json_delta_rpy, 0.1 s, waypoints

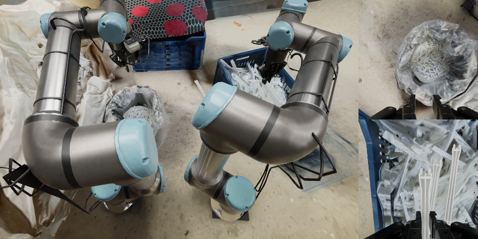R 472 -379 297, -13 -6 -99, 39 -92 0, 15. L 459 217 349, 0 1 -100, -67 75 0, 30. Camera -156 -32 953, 52 3 -85, 7 -100 0

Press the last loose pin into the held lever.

{"right": {"position": {"x": -0.2, "y": 0.6, "z": -90.0}, "rotation": {"roll": 0.0, "pitch": 0.4, "yaw": -0.7}, "grip": 0.00}, "left": {"position": {"x": 0.1, "y": 0.2, "z": -0.6}, "rotation": {"roll": -0.1, "pitch": 0.1, "yaw": -0.1}, "grip": 0.35}}
